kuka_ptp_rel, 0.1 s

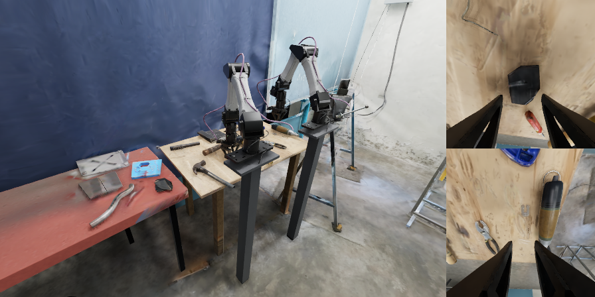R joints -18 128 65 -28 0 -21, 329 -346 120, -1 0 -100, 5 -100 0, 33. L joints -26 143 63 -11 0 -38, 290 102 26, -3 2 -100, 22 -98 -2, 58. Camera -487 746 646, 69 -52 -50, -60 -80 0

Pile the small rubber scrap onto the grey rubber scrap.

R: GRIP(33.9)
L: PTP_REL {A1 -0.01, A2 0.50, A3 -0.01, A4 0.73, A5 -0.05, A6 -0.12}
L: GRIP(58.9)
